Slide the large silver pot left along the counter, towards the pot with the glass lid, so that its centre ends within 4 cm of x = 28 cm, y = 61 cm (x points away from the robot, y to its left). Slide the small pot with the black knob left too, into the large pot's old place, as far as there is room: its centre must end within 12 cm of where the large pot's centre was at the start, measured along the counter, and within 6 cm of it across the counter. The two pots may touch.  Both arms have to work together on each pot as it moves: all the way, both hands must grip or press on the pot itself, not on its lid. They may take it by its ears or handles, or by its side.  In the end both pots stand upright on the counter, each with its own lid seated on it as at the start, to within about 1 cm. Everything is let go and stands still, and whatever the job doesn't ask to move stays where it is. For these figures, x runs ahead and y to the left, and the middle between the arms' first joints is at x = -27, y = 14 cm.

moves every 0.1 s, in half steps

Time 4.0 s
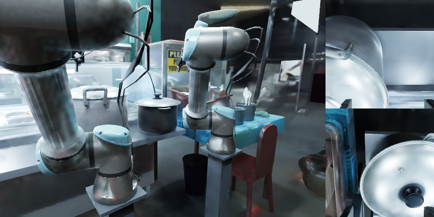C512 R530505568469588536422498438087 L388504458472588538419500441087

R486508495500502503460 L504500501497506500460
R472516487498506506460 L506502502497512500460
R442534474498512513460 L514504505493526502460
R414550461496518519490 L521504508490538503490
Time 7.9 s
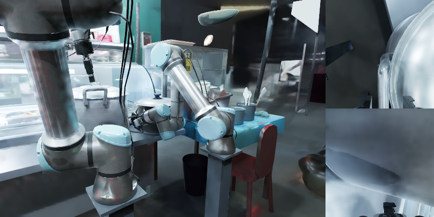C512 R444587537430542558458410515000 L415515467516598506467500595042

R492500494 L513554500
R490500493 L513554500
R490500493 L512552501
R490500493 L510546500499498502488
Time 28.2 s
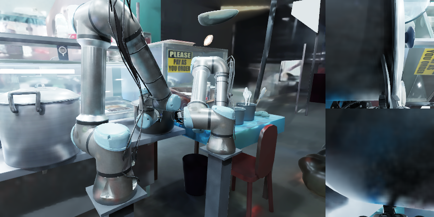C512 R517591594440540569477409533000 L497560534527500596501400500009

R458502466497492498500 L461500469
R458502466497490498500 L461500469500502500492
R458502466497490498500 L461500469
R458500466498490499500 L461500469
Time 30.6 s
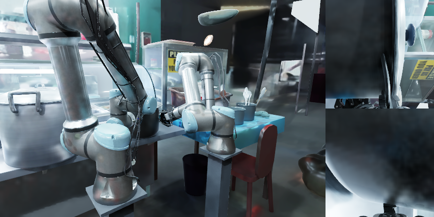C512 R489592573431546556466411531000 L469560513530500595501400500009

R458502469498492499500 L463500470500502500492
R459502467498492499500 L463500470
R459500467498492499500 L463498470
R459500467498492499500 L463498470
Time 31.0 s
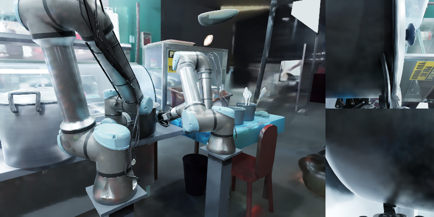C512 R485592570430547553464412531000 L465560510531500595501400500009

R459500467498492499500 L462498467500502500492
R459500467498492499500 L464500468
R459500467497492498500 L464500468
R459502467497492498500 L463498470
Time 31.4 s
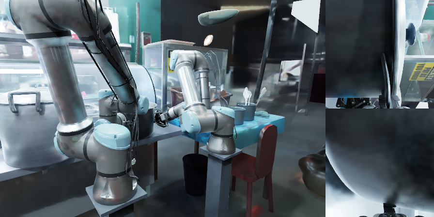C512 R480592566429548551462412530000 L460560506531501595501400500009

R459502467497492498500 L463498470500502500492
R459502467498492499500 L463498470
R459500467498490499500 L463498470
R459500467498492499500 L463498470
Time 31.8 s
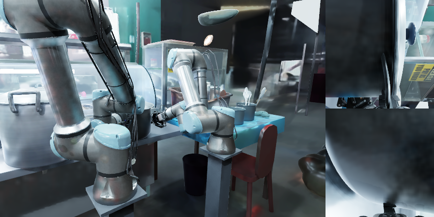C512 R475592563428549548461413530000 L456560503532501595501400501009

R459500467498494499500 L463498470
R459500467 L463498470
R459500467 L463498470
R459500467 L463498470
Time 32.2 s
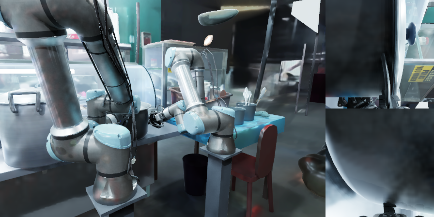C512 R471592559427550547460413529000 L451560499532501595501400501009

R459500467 L464498468
R459500467 L464498468
R459500467 L464498468
R459500467 L463498470
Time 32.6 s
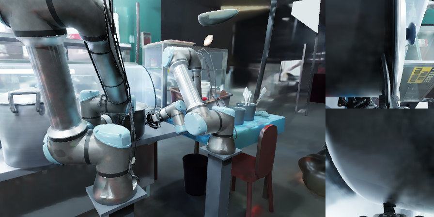C512 R466592556427550547460413529000 L447560496532501595501400501009

R459500467 L463498470
R459500467 L463498470
R458500469 L463498473
R459500467 L464498471
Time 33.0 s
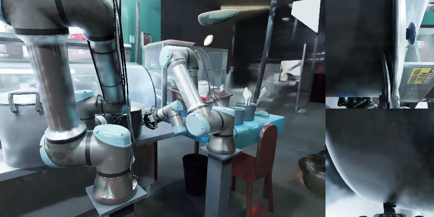C512 R462592552427550547460413529000 L442560492532501595501400501009

R459500467 L464498471
R461500469 L464498471
R461500469 L463498473
R464500471 L466498475
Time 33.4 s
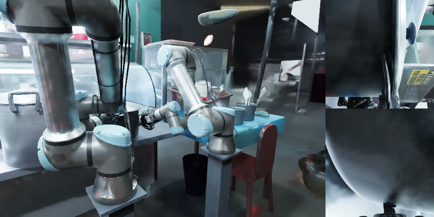C512 R457592549427550547460413529000 L438560489532501595501400501009

R467502473 L469498477
R474502478 L476498482
R479502482 L481498486
R487500488 L488498489503502500540
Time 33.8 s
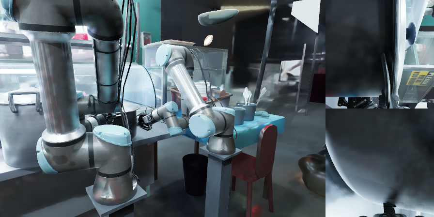C512 R454592546427550547460413529000 L434560486532501595501400501009

R492500491 L492498491503502500540
R501496498 L496498489503502500540
R508490503 L496496485500502500540
R516484509 L495496479500500500531
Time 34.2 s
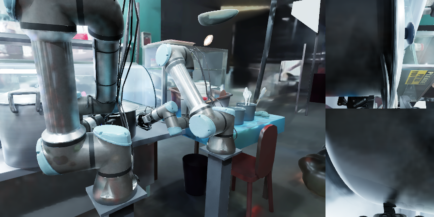C512 R454591546427550547460413529000 L434559485533500594500400500042

R524480515 L496496472500500500515
R530476517 L494494468
R533474519 L493496465
R528478516 L495498469
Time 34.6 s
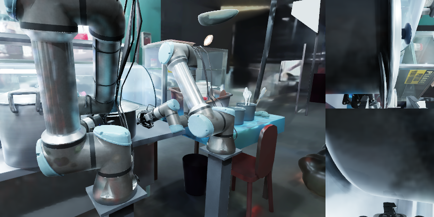C512 R457588548427549547460413529000 L433559482533500594501400500050

R528478516500500500540 L497496470
R528478516500500500540 L497492470
R531476518500500500540 L495490469
R533474519500500500540 L494488468
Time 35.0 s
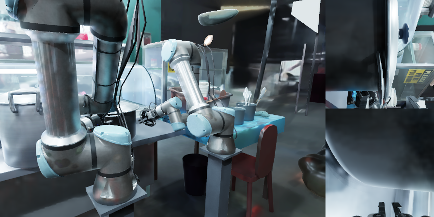C512 R460585550427549547460413529019 L432558478533500594501400500050

R533474519501500498538 L495488466
R531476518500500497523 L495488469
R547464527498500499509 L495468466
R560452537498498499509 L493450465
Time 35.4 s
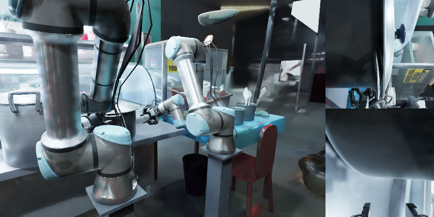C512 R464582553427550547460413529049 L431556475533500594500400500050

R561450538 L494444468
R557452534 L496444472
R542466524 L497460480
R526480515 L498474489
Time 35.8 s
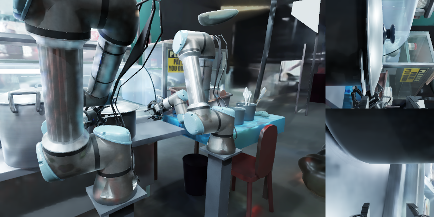C512 R471576557427550546459413529050 L431550471533500594500400500050

R515490506 L500486493
R508496503 L500492497
L501496498
hold
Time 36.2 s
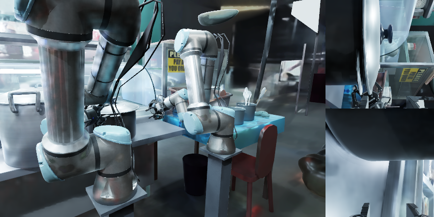C512 R472575558427550546459413529050 L431548471533500594500400500050

hold
hold
hold
hold
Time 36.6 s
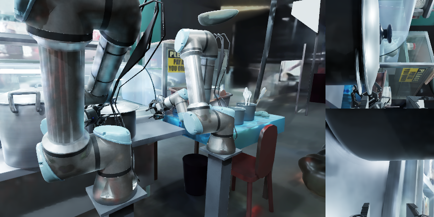C512 R472575558427550546459413529050 L431548471533500594501400500050

hold
hold
hold
hold
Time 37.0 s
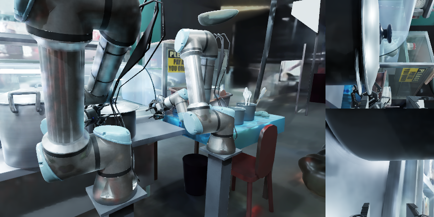C512 R472575558427550546459413529050 L431548471533500594501400500050

hold
hold
hold
hold
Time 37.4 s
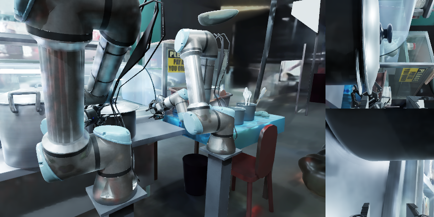C512 R472575558427550546459413529050 L431548471533500594501400500050

done
